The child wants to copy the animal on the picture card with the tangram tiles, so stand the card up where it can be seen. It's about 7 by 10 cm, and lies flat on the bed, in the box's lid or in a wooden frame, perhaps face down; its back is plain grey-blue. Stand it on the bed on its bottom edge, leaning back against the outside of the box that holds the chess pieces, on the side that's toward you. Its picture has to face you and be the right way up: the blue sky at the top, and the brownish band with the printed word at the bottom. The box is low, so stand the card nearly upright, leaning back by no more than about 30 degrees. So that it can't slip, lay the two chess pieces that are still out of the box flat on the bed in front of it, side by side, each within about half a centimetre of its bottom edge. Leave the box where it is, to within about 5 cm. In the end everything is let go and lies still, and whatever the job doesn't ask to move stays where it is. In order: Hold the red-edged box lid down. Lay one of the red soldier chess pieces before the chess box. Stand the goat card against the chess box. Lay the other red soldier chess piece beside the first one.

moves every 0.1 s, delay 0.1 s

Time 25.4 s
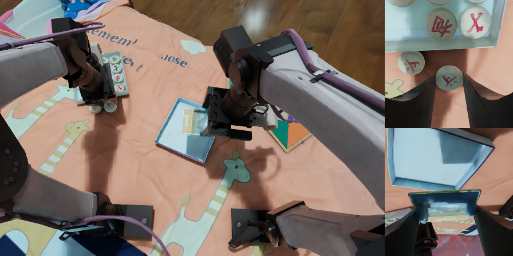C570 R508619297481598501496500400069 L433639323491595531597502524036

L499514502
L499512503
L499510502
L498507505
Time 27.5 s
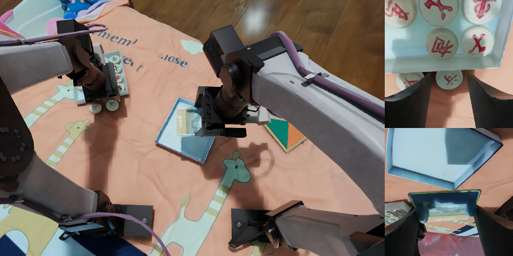C570 R502619298480598508512510401069 L432643326491595530597502524048

R480498509516478494500 L500486501
R480498509516478494500 L500479502
R479497509517478493500 L500470503
R479498510517478493500 L500462504
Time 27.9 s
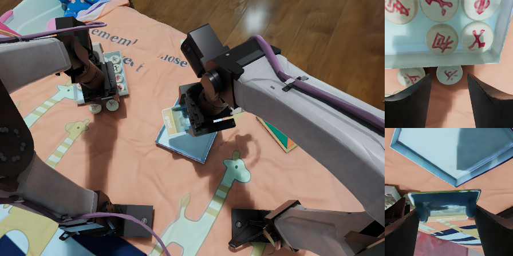C570 R495618300480596519533525409069 L432641325491596526597502524048

R480498510517480493500 L498451505508500501500
R482498510516482493500 L497444507514500502500
R485498508514485493500 L496446506515499502500
R484497509514486494500 L485457497510495502500
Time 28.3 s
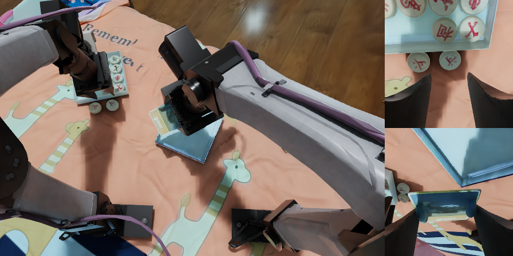C570 R488618303479593529551536422069 L432628327490593534597501524048

R483497510514485494500 L473469489505491501500
R484497509513486494500 L470477486503490501500
R483497509514486493500 L468482485502489501500
R482496509514486493500 L467484485502488501500
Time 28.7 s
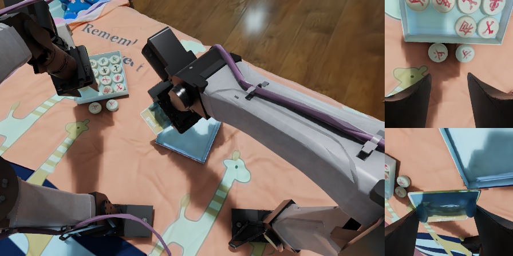C570 R482617305478590536562542434069 L422623322486593534594501535048

R482496509514487494500 L467486485501488501500
R482496510515487494500 L465486484501487500500
R481496510515487493500 L464486484501487500500
R482496509514488493500 L466488485500488500500
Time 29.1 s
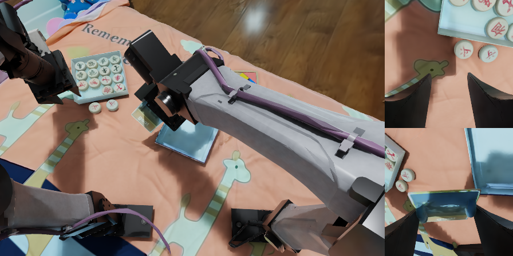C570 R475616307475586544572547449069 L410622316482594530587501550048

R481496510515488492500 L466490484499488500500
R480495510516488492500 L466493484499488500500
R480495510516489493500 L467497484498488499500
R477495511517488492500 L469498484498489499500
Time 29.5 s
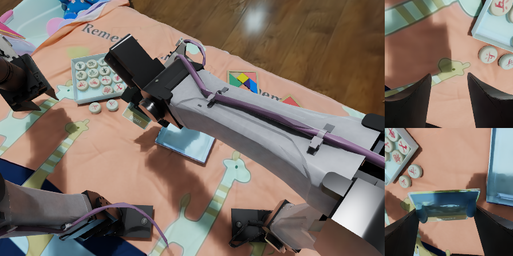C570 R468615309473581552580549465069 L397620311478594526578501562048

R473494513519487491500 L470498485498489499500
R469494513522486489500 L476497488498491499500
R468494513523486488500 L482497491499494499500
R468494514523487487500 L491497495499497500500
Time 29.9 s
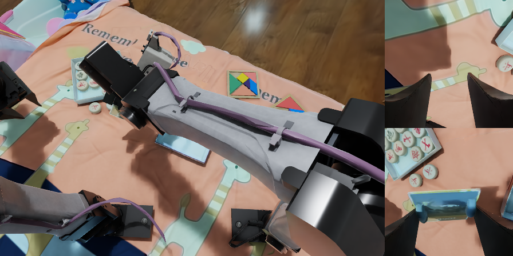C570 R457614312469572562586549487069 L389620307477595522571501571048

R468493515524488487500 L497496498
R467493515525489487500 L500496500
R467493514525490486500 L500497500
R466494515525492485500 L500497499
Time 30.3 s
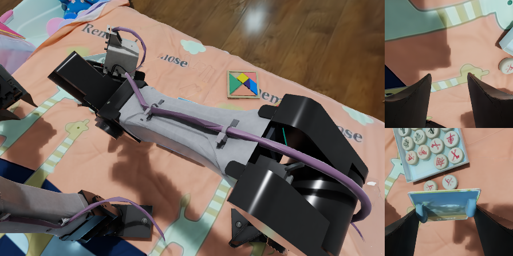C570 R444612316465558573590542510069 L388620306476595522570501571048

R467495515525494485500 L501498499
R480497512518497487500 L500498500
R486502512517500486500
R487503515517501488500
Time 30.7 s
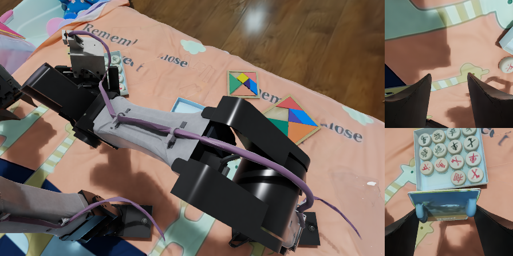C570 R434612319465547581593528523069 L388620306477595521570501571048

R486505515516501488500
R493506508511501489500
R497505508509502491500
R498503508508502493500
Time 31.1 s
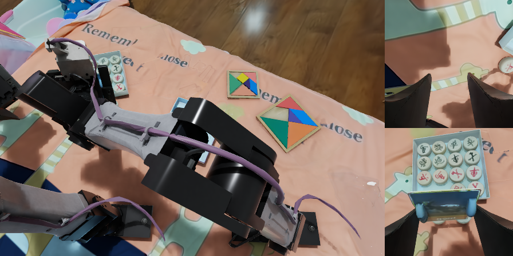C570 R430615323469541586595516526069 L388620306477595521570501571048

R497504508507502494500
R498506506506502493500
R498506505506502494500
R498504505506502495500
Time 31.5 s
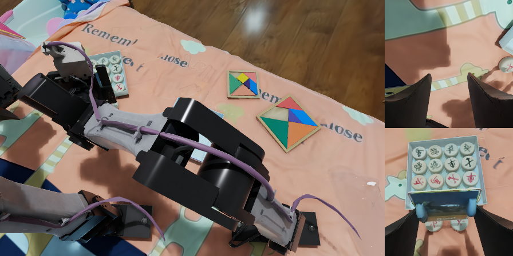C570 R430618325472538588596510526069 L388620306477595521570501571048

R497504505506502495500
R497504504505502496500
R498502502504501497500
R498500500503501498500
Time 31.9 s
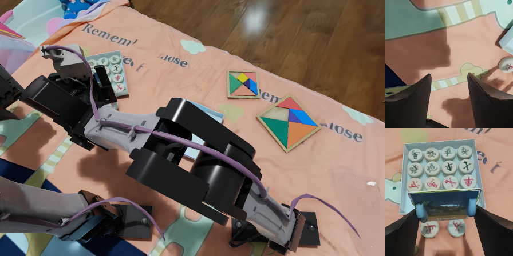C570 R430619327474536589596506526069 L388620306477595521570501571048

R498498499
R498499499
R498499499
R498499499
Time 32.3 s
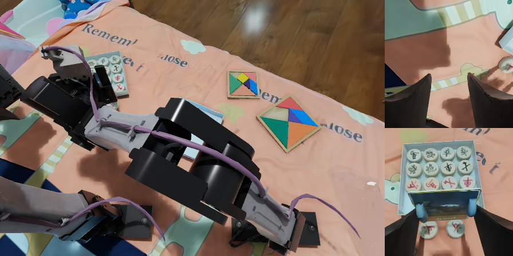C570 R430619327474536590597505526069 L388620306477595521570501571048

R498499499
hold
hold
hold
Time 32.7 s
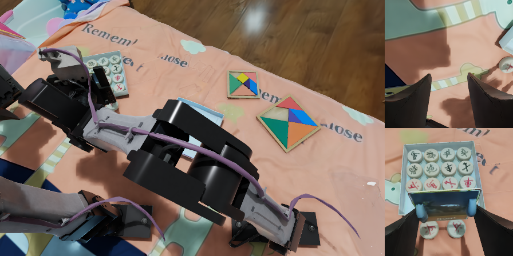C570 R429619327475535590597504525069 L388620306477595521570501571048

hold
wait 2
R496506496499501500500
R493512493498501500500
R495512492
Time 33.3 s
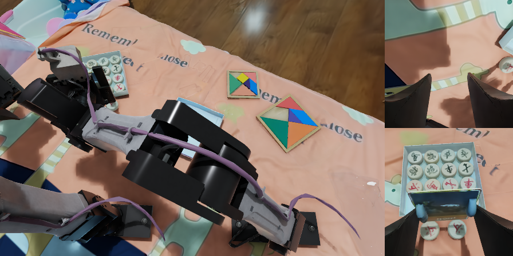C570 R428619326475534591597504525069 L388620306477595521570501571048

R497515494497501499500
R499514498498502500500
R500511499
R500508502
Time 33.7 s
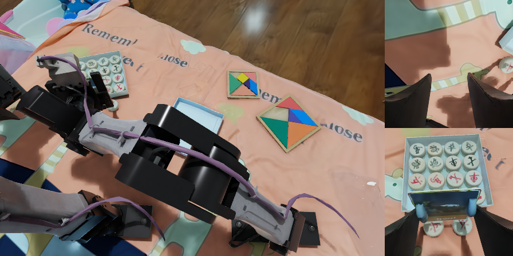C570 R427624325476536590597503525069 L388620306477595521570501571048

R499503505
R498500507
R499500509
R501502511
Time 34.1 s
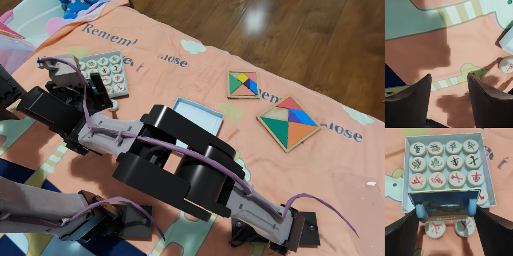C570 R425624326476535591597504524069 L388620306476595521570501571048

R502504511
R503505510
R504505509
R505504507
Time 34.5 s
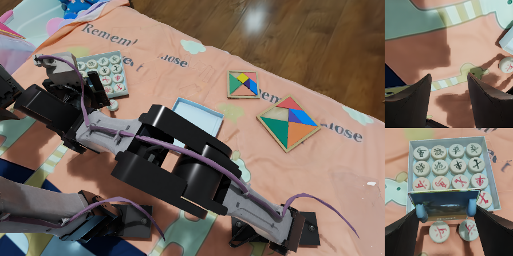C570 R424623327476534591597505524069 L388620306476595521570501571048

R505504506
R505504505
R505505505
R504503504
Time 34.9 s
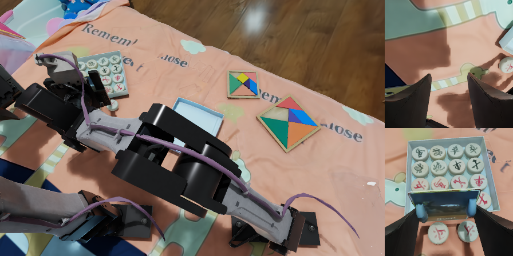C570 R424624328476535591597504524069 L388620306476595521570501571048

R502502502
hold
hold
hold
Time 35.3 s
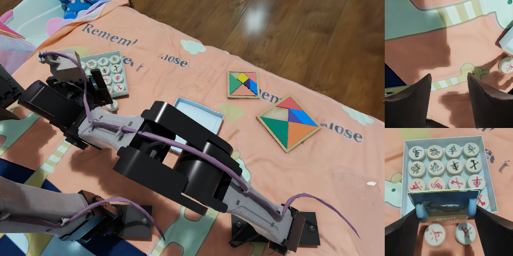C570 R425624328476536590597504524069 L388620306476595521570501571048

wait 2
R504505501
R508510502
R508514501
R509517498
R506515496
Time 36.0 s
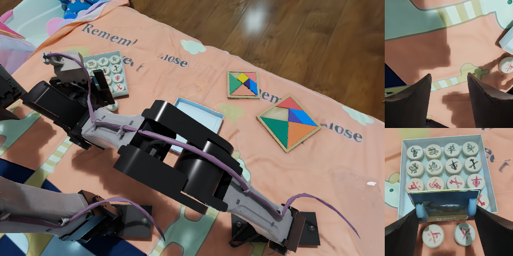C570 R426626329476536590597505524069 L388620306476595521570501571048

R505514494
R505514493
R505513492
R504511493
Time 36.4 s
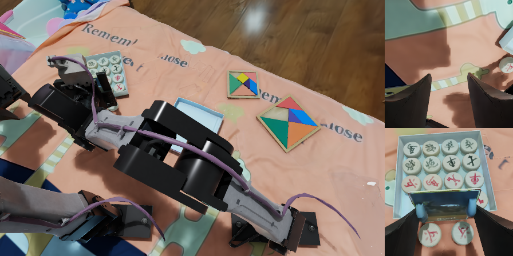C570 R427628328476536590597505524069 L388620306476595521570501571048

R503508495
R503506496500501499518
R503506496500501499518
R503506496500501499512
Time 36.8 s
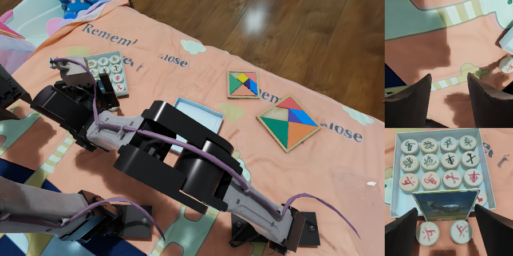C570 R427629328476536590597504524086 L388620306476595521570501571048

R503506496
R502504497
R500501498
R501499493
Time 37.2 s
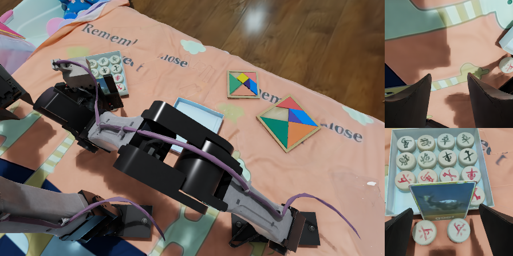C570 R428630328477537590597503523087 L388620306476595521570501571048

R502497489
R503488482
R503474479
R504458478502500504500
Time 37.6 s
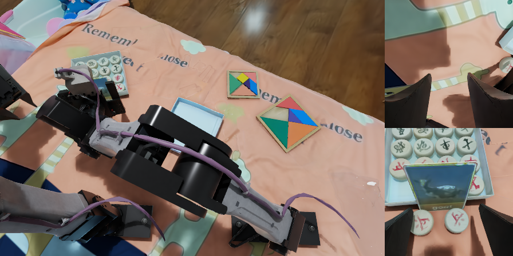C570 R430635323479539589597499524087 L388620306476595521570501571048

R504443479503500506500
R503444483503501506500
R504454486502501505500
R504470492501501503500
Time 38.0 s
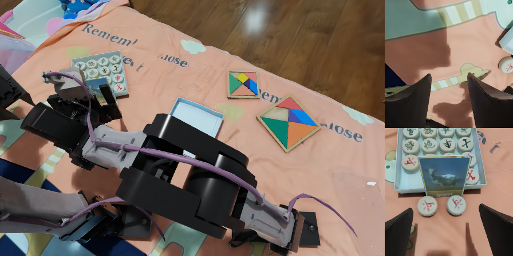C570 R430623316477537590597502524087 L388620306476595521570501571048

R503479496
R502482499
R501481500501501503500
R501481500501500503500
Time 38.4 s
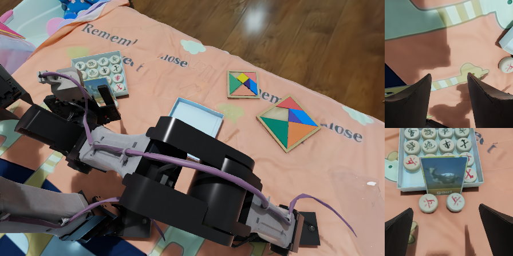C570 R431623315478538590597501523087 L388620306476595521570501571048

R501481500501500503500
R500481500501500503500
R500486500
R500494500
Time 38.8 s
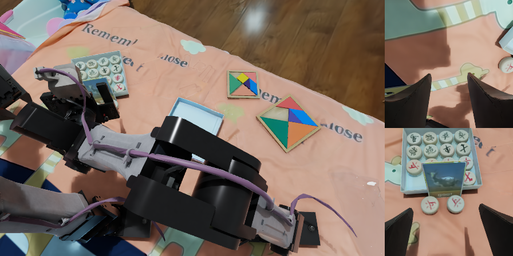C570 R431618315477536590597504523087 L388620306476595521570501571048

hold
hold
hold
hold
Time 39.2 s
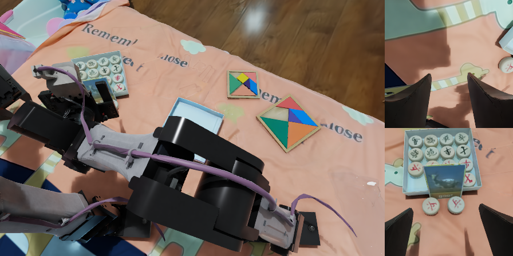C570 R431618315477536590597504523087 L388620306476595521570501571048

hold
hold
hold
hold
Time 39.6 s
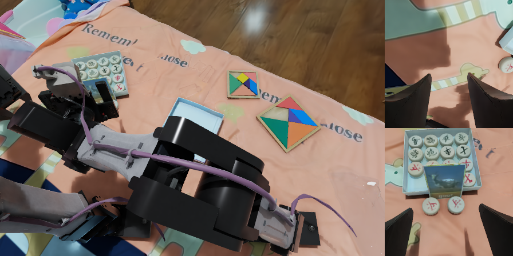C570 R431618315477536590597504523087 L388620306476595521570501571048

hold
hold
hold
hold
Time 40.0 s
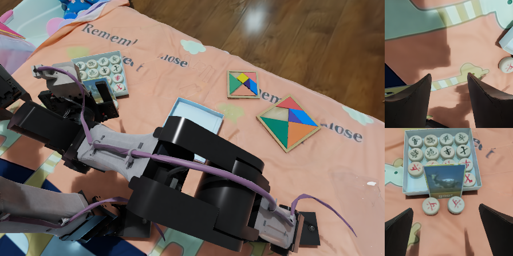C570 R431618315477536590597504523087 L388620306476595521570501571048

hold
hold
hold
hold
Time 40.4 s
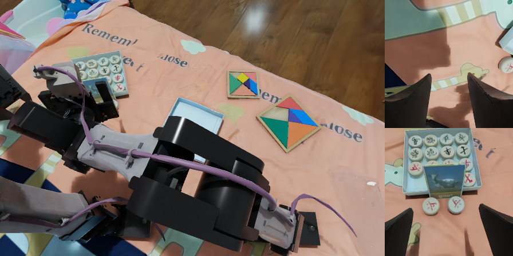C570 R431618315477536590597504523087 L388620306476595521570501571048

done
